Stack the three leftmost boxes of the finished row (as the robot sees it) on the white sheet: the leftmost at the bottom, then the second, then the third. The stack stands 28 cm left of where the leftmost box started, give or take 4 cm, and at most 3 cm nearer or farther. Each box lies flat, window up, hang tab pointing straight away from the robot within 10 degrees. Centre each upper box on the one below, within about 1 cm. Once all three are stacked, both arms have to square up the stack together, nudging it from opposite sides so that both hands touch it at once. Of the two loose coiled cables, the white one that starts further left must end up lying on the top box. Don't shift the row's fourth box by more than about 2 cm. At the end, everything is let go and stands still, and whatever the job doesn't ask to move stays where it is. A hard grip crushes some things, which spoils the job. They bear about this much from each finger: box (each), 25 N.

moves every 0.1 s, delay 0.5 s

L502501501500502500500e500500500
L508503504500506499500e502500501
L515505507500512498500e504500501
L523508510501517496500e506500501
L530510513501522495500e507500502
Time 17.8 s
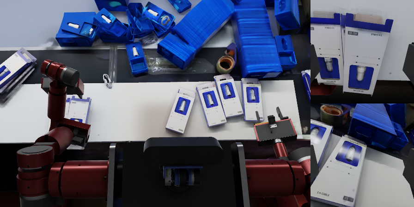C572 R618786328501539592594469512078e618750195 L398784345498600497600502502078e397762301

L536512513501526495500e508500502
L542513512502528494500e510500502
L547515510502531493500e511500502
L551515508503533492500e511500502
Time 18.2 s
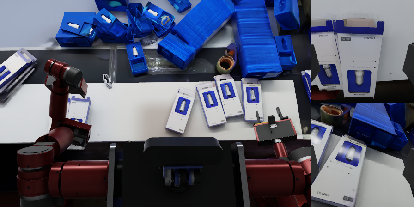C572 R618786328501539592594469512078e618750195 L403786348500600498599500489078e398762302

L554515505503533492500e512500502
L556515502504533492500e513499503
L556514499504533491500e512499502
L554513495504531491500e512499502
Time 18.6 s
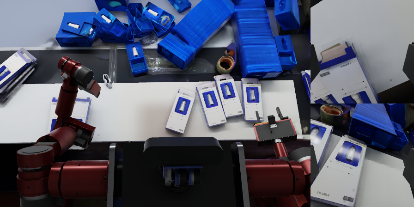C572 R618786328501539592594469512078e618750195 L420792354509600499586492449078e402762303

L552511493505529492500e512499502
L549511491505528492500e512499502
L545509490505525492500e511499501
L540508490504521493500e510499501
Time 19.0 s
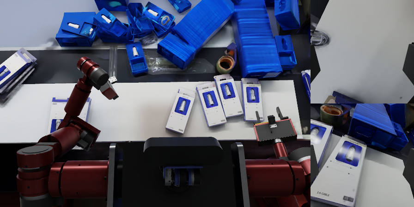C572 R618786328501539592594469512078e618750195 L444798356521598498547488413078e407762304

L533507490504518494500e508499501
L526504491504515495500e506499500
L518503493502511496500e505499500
L510502496501506498500e503499500
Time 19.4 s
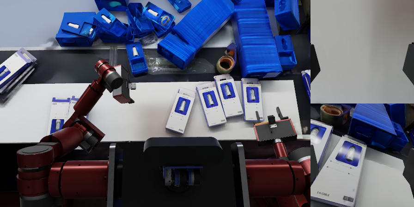C572 R618786328501539592594469512078e618750195 L467803354532594493503492400078e412761305

L504501499e501500500
hold
hold
hold
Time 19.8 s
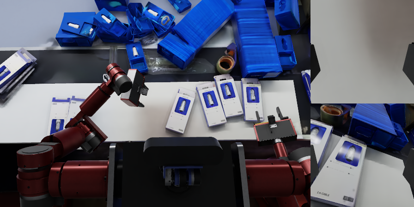C572 R618786328501539592594469512078e618750195 L480806350538592490477499403078e415760305

hold
R499501502500500501500e500502502
R494505506499502505500e499507506
R487509512499503510500e498514513
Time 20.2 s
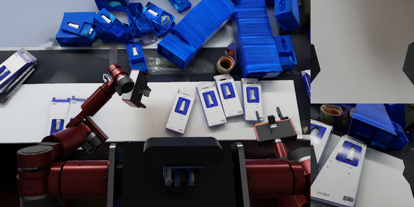C572 R618786328501539592594469512078e618751196 L482806349539591489473500404078e416760305

R479512518498503515500e497520519
R470515523496503519500e496526527
R458516528495502522500e495529534
R446516531493501524500e494531542
R433514532491498524500e493531549
R422509531489495523500e492529555
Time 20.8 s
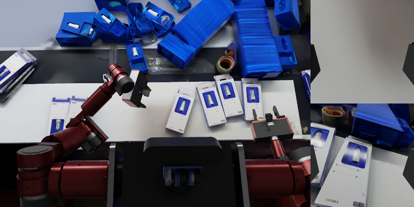C572 R615789331499542591598480510078e617755200 L482806349539591489473500404078e416760305

R415505526487492521500e491525561
R410501518486488517500e491519565
R410497508484485513500e491513568
R415495499483484508500e490506570
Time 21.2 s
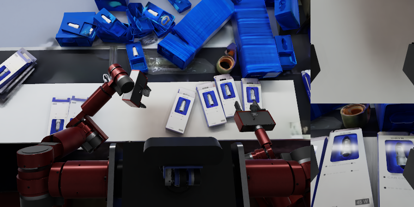C572 R599797341489549587599511506078e615765212 L482806349539591489473500404078e416760305

R426494491484483502500e490499570
R440495483485482496500e490492568
R457497480486483490500e490486566
R474499480487485486500e490481562
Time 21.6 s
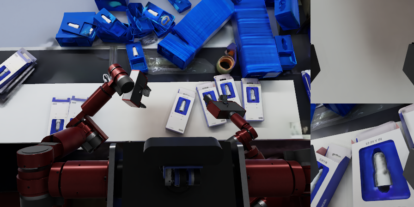C572 R557802350459561567588546511078e611776241 L482806349539591489473500404078e416760305

R489499482489488483500e491477557
R502498487492490481500e491474550
R513498492494492480500e492473543
R518496496496494481500e493474536
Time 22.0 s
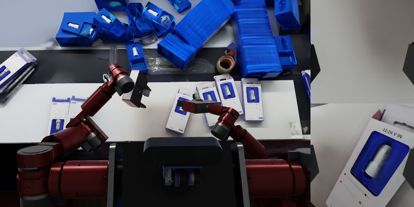C572 R528803342446577535584550520078e606775270 L482806349539591489473500404078e416760305

R520494499498496483500e494477529
R519494501499498486500e496480522
R515495502499498490500e497485516
R509496502500499494500e498491509
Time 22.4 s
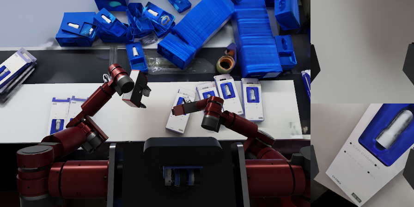C572 R525803333466593512591530528078e602766293 L482806349539591489473500404078e416760305

R503498501e498497503
hold
hold
hold
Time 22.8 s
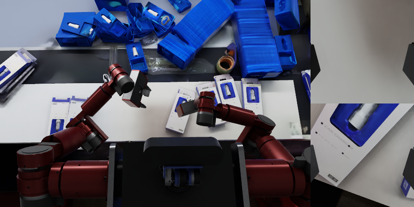C572 R534802332489599506594509532078e600757305 L482806349539591489473500404078e416760305

hold
R501505499499508500460
R502510498499514500460
R501507498500509500460
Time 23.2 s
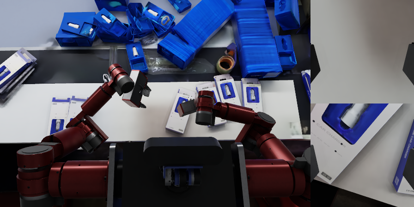C572 R535801332492600506594505533078e599755307 L482806349539591489473500404078e416760305

R502506498500509500460
R502508498499512500471
R502508498499510500491
R502507498500509500500
R502507498499509500500
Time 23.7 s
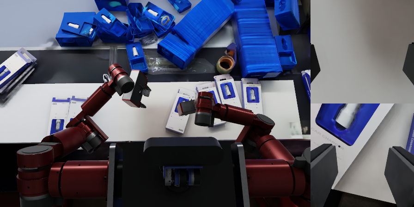C572 R536803332493600507598505521036e599757305 L482806349539591489473500404078e416760305

R501506498499509500500
R501505499500508500500
R501505498500507500500
R501505499499506500500
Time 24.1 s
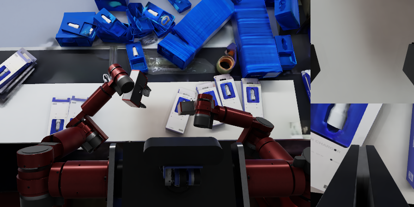C572 R536806331494600507600505506000e599759302 L482806349539591489473500404078e416760305

R501504499499506500500
R501504499500506500500
R501504499500505500500
R501503499500504500500
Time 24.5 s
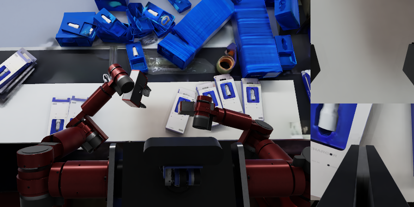C572 R537809331495600508600505493000e598760300 L482806349539591489473500404078e416760305

R501502499500503500500
R501502499500503500500
R500502500500503501500
R500502500499503501500
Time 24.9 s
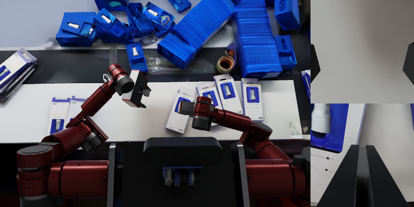C572 R537811330496600508599505484000e598761299 L482806349539591489473500404078e416760305

R501503499499504500500
R501503499500504500500
R501502500500503500500
R501502500500503500500
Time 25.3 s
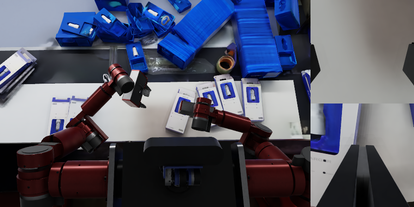C572 R538812330496600508598505479000e598762298 L482806349539591489473500404078e416760305

R501502499500503500500
R500502499500503500500
R500502500500504500500
R501502500500503500500
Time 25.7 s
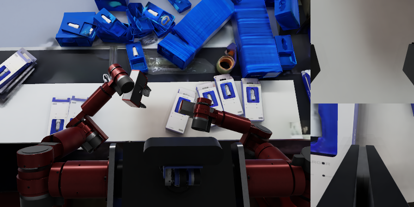C572 R538813330496600507596505474000e598763297 L482806349539591489473500404078e416760305

hold
hold
hold
hold
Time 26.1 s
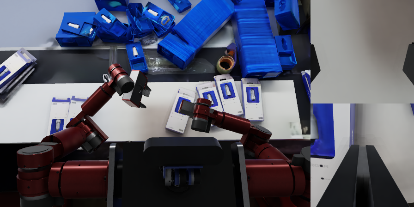C572 R538813330497600508595505470000e598763296 L482806349539591489473500404078e416760305

R500503500 L502503498
R499506500 L504506497
R500510500 L504507496
R501513499 L505508496500499500500
R499510500 L505508496
R497505501 L504507496
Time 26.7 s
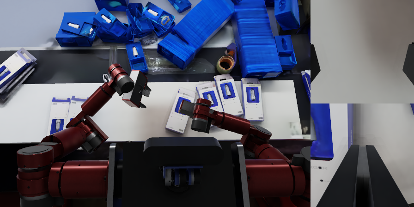C572 R538814330497600508595506468000e598764296 L483806349539591489473500404078e416760305

R492502503503498504500 L504507496
R487501505506496509500 L505508496500499500500
R492502503505497508500 L504506497
R494502502505497507500 L503506497
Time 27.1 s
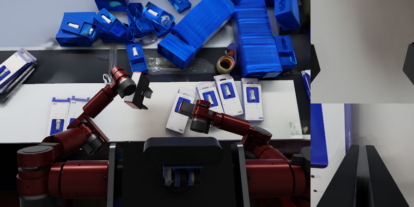C572 R538818330497600508594506467000e599765295 L485809348539591490474500404078e417762304

R491502503505496508500 L504507497
R492503503505496508500 L504506497
R497502501503498504500 L502503498
R497502501502499503500 L502503498499499500500
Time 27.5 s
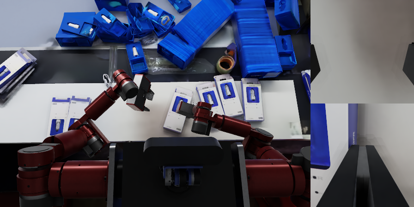C572 R534819332488598513594516471000e601766293 L486812347539591490474501403078e418763302

R493501503504498505500 L503505498
R494502502504497505500 L503505497
R495502501503497505500 L503504497
R497501501502498504500 L502503498
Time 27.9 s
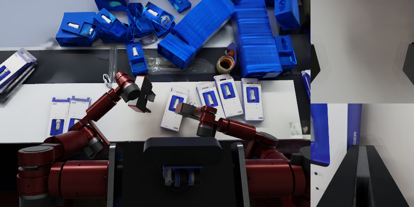C572 R530819333476595519593529477000e606768290 L488815346539591490475501403078e419763301

R497501501502499503500 L501503499
R496501501502499503500 L502503499
R496501501502498502500 L502503498
R496501501502498502500 L501502498
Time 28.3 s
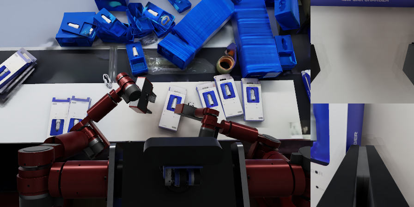C572 R527819334468592524591537482000e609769288 L489816345539591490475500403078e419764301

R497501500501499503500 L501502499
R498502500501499502500 L502502499
R498501501 L501502499
R498501501 L501502499
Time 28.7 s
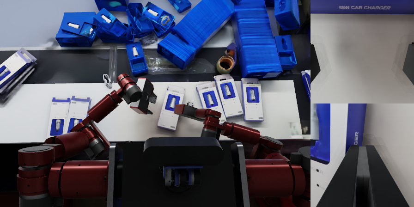C572 R525820335462589526589542485000e611770286 L490818344539591490475500403078e420764300

R497500500 L501502499500499500500
R497500500
R498500500 L501501499
R498500500 L501502499
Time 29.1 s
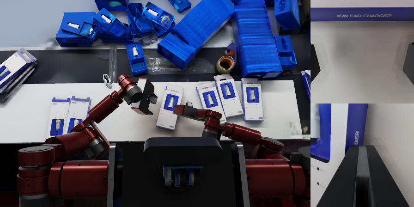C572 R524820336459587527588546487000e612771285 L490818344539591490475500403078e420764300

R497501500 L501502499
R497501500
R497500500 L501501499
R497500500 L501502499
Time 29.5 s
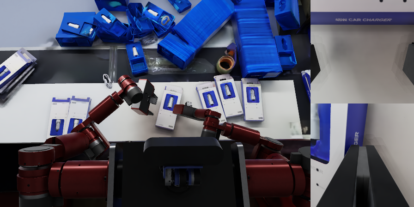C572 R523820336459587527588546487000e611771286 L491819344540591490476500403078e420764299

R498500500 L501502499
R498500500501499500500
R498500500 L501501499
hold
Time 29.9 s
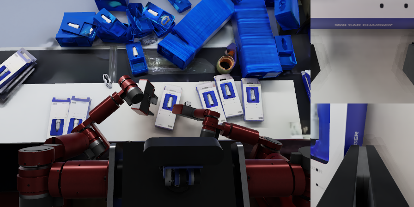C572 R522820336459587527588546487000e610770286 L491820343540591490476500403078e420765299

hold
hold
hold
L502500499
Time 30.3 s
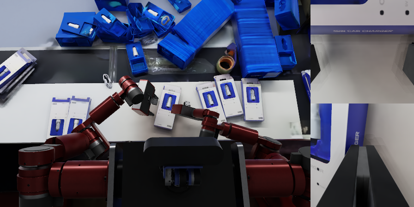C572 R521820336458587527588546488000e610770286 L492820343540591490476500403078e421765299

L504500499
L505500499
L505500500
L504500500
L503500499
L502499499
L502499500
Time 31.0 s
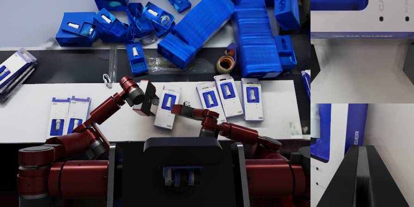C572 R521820336458587527588546488000e610770286 L493820343540591490476500403078e421765299

R500499500 L502498500
R500497500 L501497500
R499494500 L501494500
R499492500 L501492500
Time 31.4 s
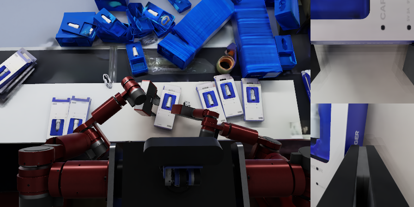C572 R521820336459587527588546488000e610770286 L494820343539591490476500403078e422764299

R498493501 L501493500
R497495501 L500495500
R498497500 L500498500
R499498500
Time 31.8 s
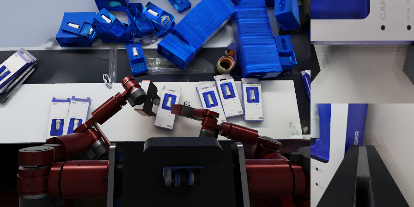C572 R521819336459587527588545488000e610770286 L494820342539591490476500403078e423764299

hold
hold
hold
hold
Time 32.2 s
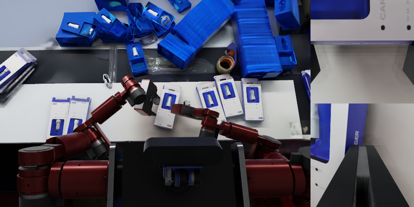C572 R521817336459587527588545488000e609770287 L494817342539592490477500403078e423764299

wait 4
R493499500 L495499500
R487499501500499501500 L489499499500499500500
R485499501500498501500 L486500499500498500500
R486499501500498500500 L486500498
R485498500500498500500 L487500498500498500500
R485498501500497500500 L487500499
R491499501 L492500499
R491499500 L492500499500499499500
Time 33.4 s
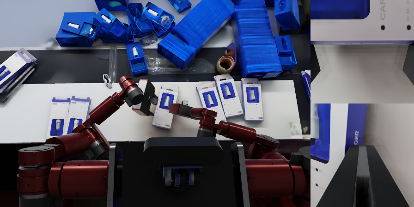C572 R518817337458587527588546489000e607769288 L491817342539592491478500403078e420765299

R487499500500498501500 L489500499500498499500
R485499501 L487501499500498500500
R486499501501498500500 L487500498500498500500
R485498500501498500500 L487500498500498500500
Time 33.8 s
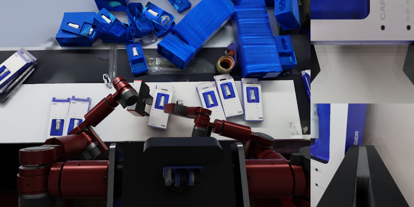C572 R512817337458587525589545491000e602768290 L485817342539592492480500402078e416767297

R485498500500498500500 L487500499
R491499500 L492500499
R490498500500498501500 L492500499500498500500
R487499500 L489500499
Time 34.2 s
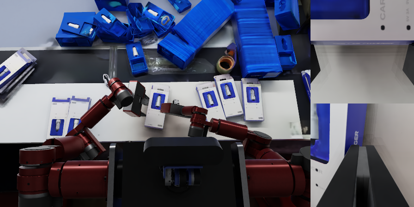C572 R508817337457587524589546493000e599767291 L481817342540591493483500402078e413768295

R486499501500498500500 L487500499500498499500
R485499500500497500500 L486500499
R485498500 L486500498500498500500
R485498500500498500500 L487500498
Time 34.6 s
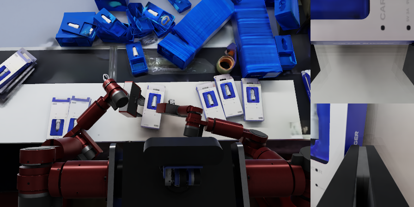C572 R503817337457587524589545495000e595765292 L476817341540592493485500401078e410770293

R491499500 L493501499
R491499501501498501500 L492500500500499500500
R487499500 L488499499500498500500
R485499500500498500500 L487500498501498500500
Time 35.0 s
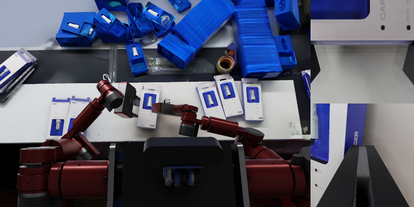C572 R497817338456587522589546498000e590763294 L470817340540591495488500401078e405771291

R485499500 L487500498500498500500
R485498500500498500500 L487500499500498500500
R485498500500497500500 L487500499500498500500
R490498500 L492500499
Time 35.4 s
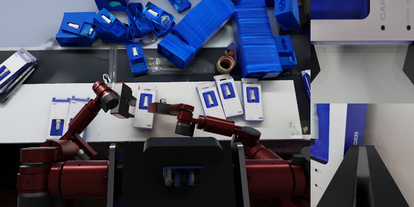C572 R493817338455587521589546500000e586761294 L465817340540591496490500400078e402772289

R492499500 L493500500
R489499500500499500500 L491500499500499499500
R488498500500498500500 L491500499500498500500
R490498500e494491505 L491500499
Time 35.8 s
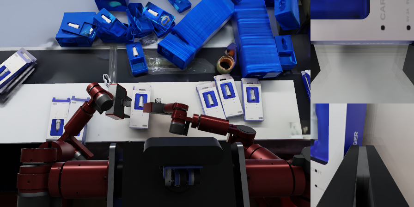C572 R487817338455587520589546503000e580758295 L459817339540592497493500400078e399773286

R491499499500498501500e495492506 L492500499
R492499500 L493500500500499499500
R492499500 L494500500
R493499500 L495500499501499500500
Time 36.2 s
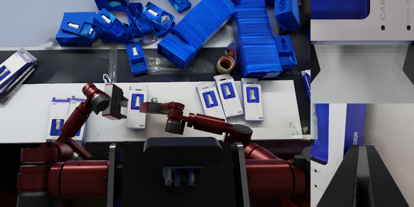C572 R483817338455587519589545504000e576755295 L456817339540592498495500400078e396773285

R493499500500499500500 L495499499
R494499499 L496499499500499500500
R494498499e498493505 L496500500
R495499500500499500500e498493506 L497500500
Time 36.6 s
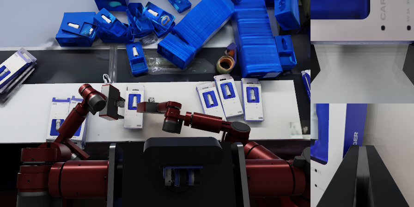C572 R480817338454587518589546506000e574752297 L452817339540591498496500400078e394773283

R498499501
R497499499 L499500500
R496499499 L498500499500499500500
R495499499 L497499499
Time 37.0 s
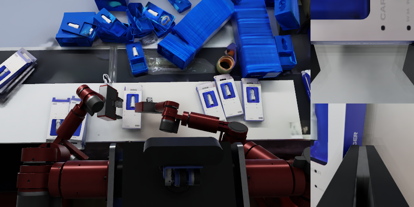C572 R478817338454587518589546507000e571750296 L450817339540592499498500400078e393773282

R496499500500499501500 L498499500
R496499500e500495506 L498500500
R496499499e499494506 L498500500
R497498501 L499499500
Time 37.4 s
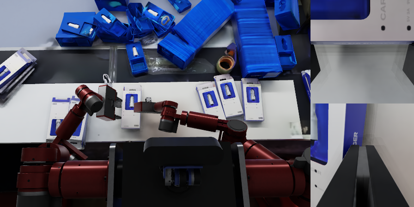C572 R477817339454587517589545507000e570748298 L449817339540592500498500400078e392773282

R497499500 L499499500
R497499499 L498500500500499499500
R496499499 L498500499
R496499499500499500500 L498500499
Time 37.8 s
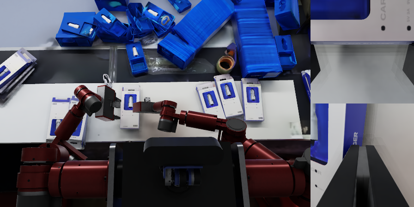C572 R475817339454587517589546508000e569747298 L447817338540592500499500400078e391773281

R496499499 L498499500
R496499499 L498499500
R497499499e500495505 Le505502498
R498499499e501496505 Le505502498
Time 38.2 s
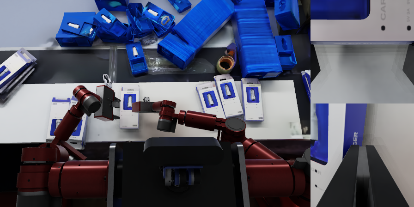C572 R474817339454587517589546508000e568746298 L447817338540591500500500400078e391773281

L502499500
hold
hold
R500502500 L502503500
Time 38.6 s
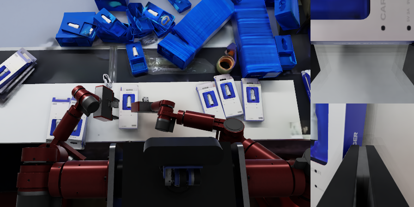C572 R473817339454587517589546509000e566745298 L445817338540592500500500400078e390773280

R500505500500499501500 L502506500500499500500
R500505499 L501505500
R500504499 L501503500
R499503499 L501503500
R499502499 L500502500
